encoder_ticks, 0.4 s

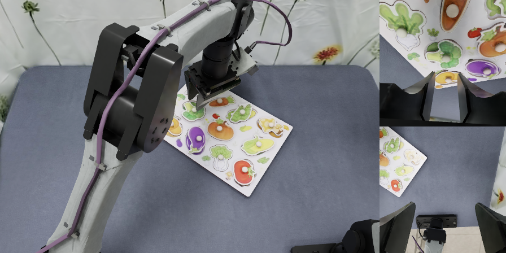R joints -12 85 110 -88 -5 -9, 269 -300 312, 46 -1 -89, -4 -100 0, 87. L joints -36 138 125 -76 0 29, 367 8 58, 0 0 -100, -91 -42 0, 33. Camera -8 72 584, 50 -7 -86, -7 -100 4
1909,3019,3295,1050,1995,1947,87,1641,3623,3467,1181,2046,2380,33

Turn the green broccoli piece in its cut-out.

1909,3019,3295,1050,1995,1947,87,1642,3628,3414,1243,2045,2380,33
